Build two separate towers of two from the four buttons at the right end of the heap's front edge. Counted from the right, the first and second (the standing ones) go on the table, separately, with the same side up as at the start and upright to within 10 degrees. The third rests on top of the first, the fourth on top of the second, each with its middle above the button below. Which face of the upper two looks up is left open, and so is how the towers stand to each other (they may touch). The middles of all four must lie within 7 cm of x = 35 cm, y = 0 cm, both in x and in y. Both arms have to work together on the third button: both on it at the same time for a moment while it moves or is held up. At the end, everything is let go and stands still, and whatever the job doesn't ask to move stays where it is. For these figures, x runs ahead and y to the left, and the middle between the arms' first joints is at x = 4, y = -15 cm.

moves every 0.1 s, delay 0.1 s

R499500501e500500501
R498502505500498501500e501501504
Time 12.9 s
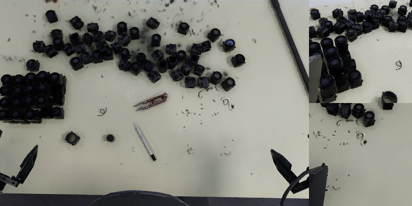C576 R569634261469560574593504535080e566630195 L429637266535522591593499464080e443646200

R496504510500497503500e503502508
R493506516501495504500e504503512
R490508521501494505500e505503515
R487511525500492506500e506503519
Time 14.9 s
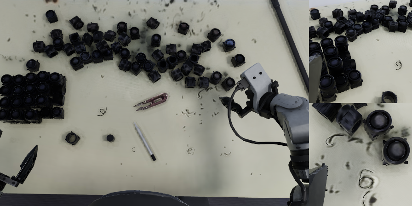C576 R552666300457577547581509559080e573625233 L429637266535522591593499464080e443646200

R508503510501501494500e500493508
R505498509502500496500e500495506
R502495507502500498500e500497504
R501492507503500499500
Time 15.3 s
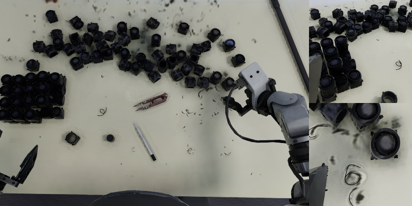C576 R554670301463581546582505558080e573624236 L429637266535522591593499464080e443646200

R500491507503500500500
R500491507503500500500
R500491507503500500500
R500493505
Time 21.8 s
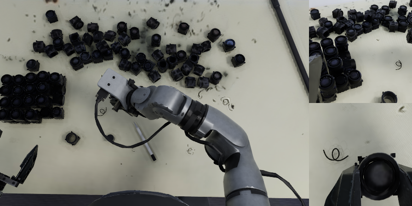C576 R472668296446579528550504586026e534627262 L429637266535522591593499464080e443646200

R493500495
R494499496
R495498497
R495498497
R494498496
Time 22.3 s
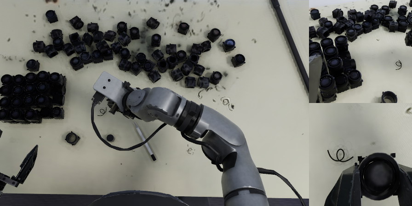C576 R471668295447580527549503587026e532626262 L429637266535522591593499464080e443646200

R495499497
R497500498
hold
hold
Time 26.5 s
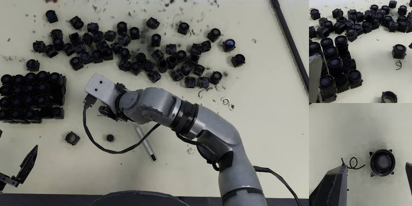C576 R467664293446580527547502588047e531625263 L429637266535522591593499464080e443646200

R502501502e501500500
R508503508499503501500e505500500
R516505516498505502500e511500501
R524508524498507504500e518500500
R533510530498508505500e523500500
R542510535499508506500e528499498
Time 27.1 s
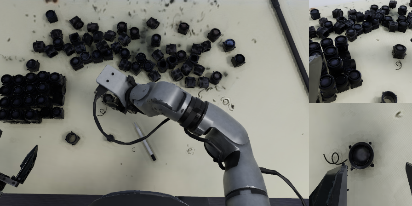C576 R474666299445579528553506585047e535625263 L429637266535522591593499464080e443646200

R551510535500507505500e531498496
R559508534502506505500e533497494
R566507530503504503500e534495492
R570504524504502502500e534493490
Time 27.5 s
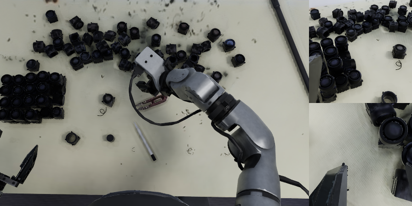C576 R495669311444575534561510579047e547624261 L429637266535522591593499464080e443646200

R573502517504500499500e533491488
R574501508503498497500e531490487
R572500500502496496500e527490486
R569499494501496494500e525490486
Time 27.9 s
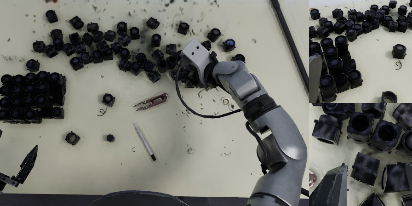C576 R521669316444574537562507578047e559620257 L429637266535522591593499464080e443646200

R561498490500495494500e521490487
R552498488499495494500e516491489
R541499488498496494500e512493491
R528501490498498495500e508496493
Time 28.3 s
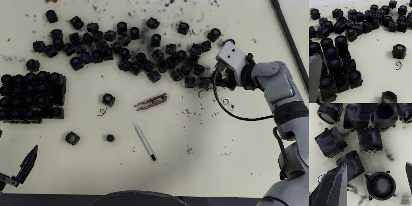C576 R541667313447577535558503582047e566617252 L429637266535522591593499464080e443646200

R515502494499500497500e504498496
R509502498
R506501499
R506502499
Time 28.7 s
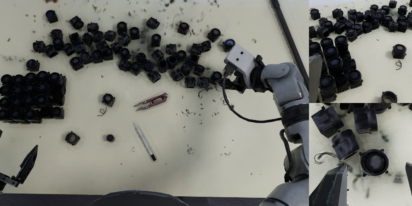C576 R545667311448579533556503583047e567616251 L429637266535522591593499464080e443646200

R506503499
R506503499
R505502499
R504502499
R502501499
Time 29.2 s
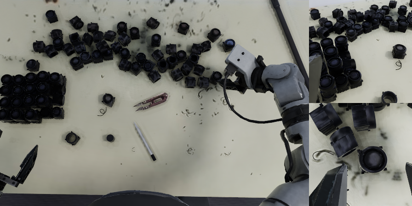C576 R546667311449579533557502582047e567616251 L429637266535522591593499464080e443646200

hold
hold
hold
hold
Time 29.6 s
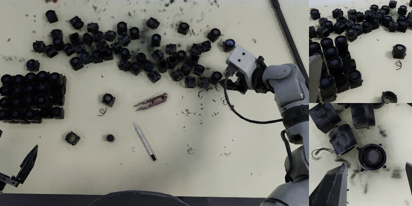C576 R546668311449579533557502582047e567616251 L429637266535522591593499464080e443646200

R498506500
R497512500
R497511501
R497511502
R496513503
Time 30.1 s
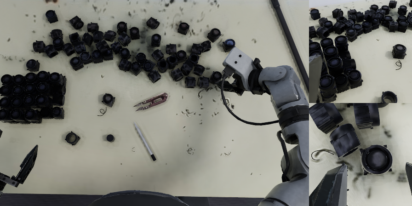C576 R545671311449579533557503582047e566618251 L429637266535522591593499464080e443646200

R495516503
R498511502
R499511502
R497513502
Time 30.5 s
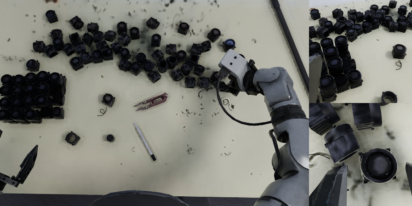C576 R544675312449579533557502582047e563620253 L429637266535522591593499464080e443646200

R497511502
R498508502
R498506502
R497503501
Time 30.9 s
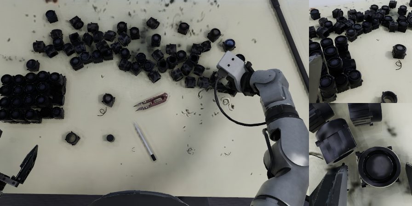C576 R544679312449579534558503582047e561622254 L429637266535522591593499464080e443646200

R498501501
R498499501500499500474
R498500501500499500474
R497499500500499500485
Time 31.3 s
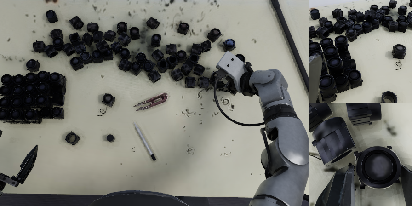C576 R544679312449579534558502581031e560623254 L429637266535522591593499464080e443646200

R498500500500499500494
R498500500500499500494
R500500501500500500494
R500491500500499500504
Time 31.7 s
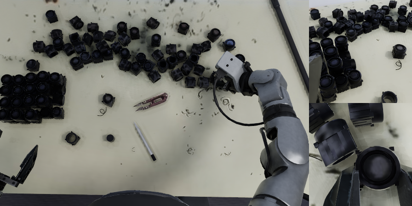C576 R543679312449579533557502582027e560622254 L429637266535522591593499464080e443646200

R500482499
R501464494
R501449491
R500438486
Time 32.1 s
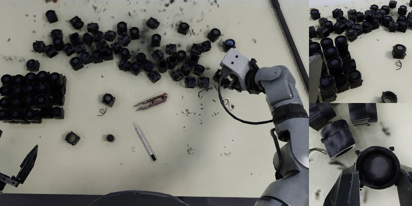C576 R546671311451581533557501582027e565618252 L429637266535522591593499464080e443646200

R497435483500499503500
R498444484499500503500
R498454486499499503500
R497473492
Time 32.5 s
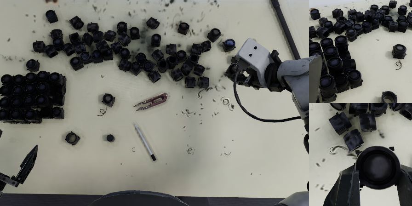C576 R548651306451581533557501582027e573606246 L429637266535522591593499464080e443646200

R498487497
R497495500
R499495501
R500495502
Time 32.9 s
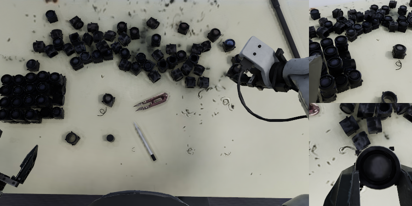C576 R547647304450581531556503583027e574603244 L429637266535522591593499464080e443646200

R501495502
R500497501
hold
hold
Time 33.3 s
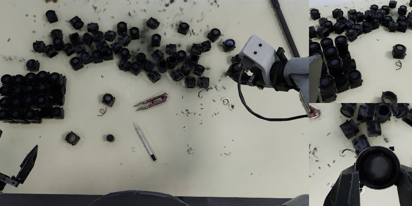C576 R547645305449580532556502583027e574603244 L429637266535522591593499464080e443646200

hold
hold
R497503501e499502501
R488509502e497506505
R474518502498499501500e493512510
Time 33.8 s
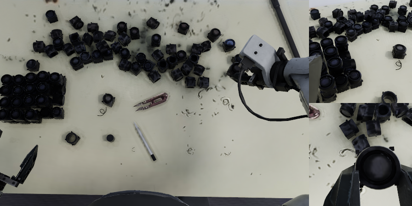C576 R547646305449580533557502582027e574604245 L429637266535522591593499464080e443646200

R458526500497497502500e489519515
R448531498497497501500e484523518
R439533493497496500500e479527519
R433532487497495500500e474529519
